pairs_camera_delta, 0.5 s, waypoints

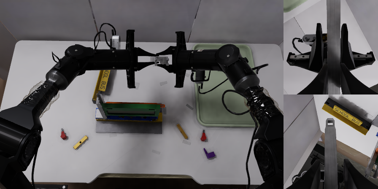R 60 -109 765, -75 -10 66, 0 99 14, 27. L 36 -104 713, 95 -5 30, -1 -99 -15, 14. Camera 929, 1 -37 -93

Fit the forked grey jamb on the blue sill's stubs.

R: position x=-1 y=-2 z=-1 rotation rx=+0.6 ry=-1.0 rz=-0.5 grip=+1 | L: position x=+0 y=-2 z=-2 rotation rx=+0.2 ry=+0.1 rz=+0.0 grip=-14
